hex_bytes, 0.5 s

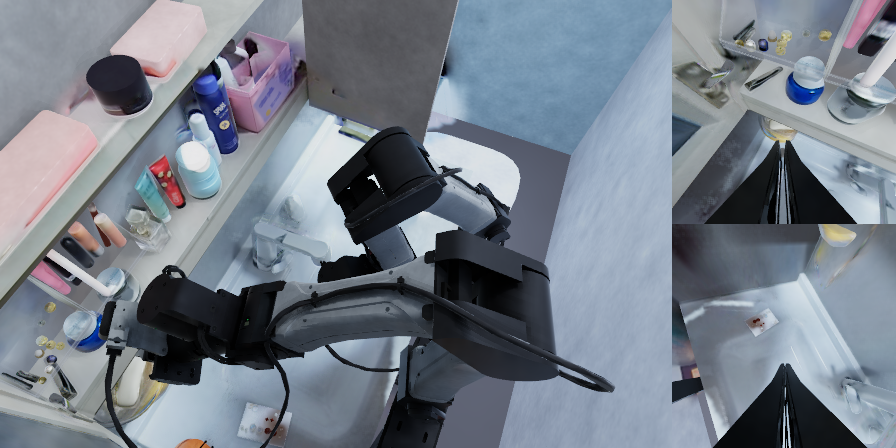R -45 884 280, -61 73 -31, -64 -21 74, 2. L -263 645 178, -78 62 1, -1 -3 100, 7. Camera 1133, 0 86 51, 100 0 0

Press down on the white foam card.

63C6EFB0399C90E5E9FC055F75A922A0A7575F8F87
